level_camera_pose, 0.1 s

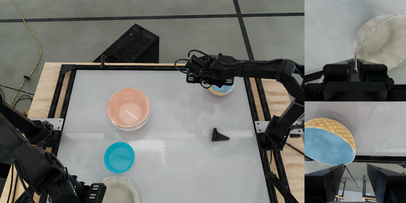R 235 749 490, 19 82 54, -98 12 17, 41. L -225 736 -8, 31 88 -36, 94 -35 -3, 5. Camera 838, -2 90 44, 100 2 0
R559687372519582554402512517041 L444684248531588464594465497005

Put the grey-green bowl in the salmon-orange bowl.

R559687372519582554402512517042 L446682250532588465594465500000
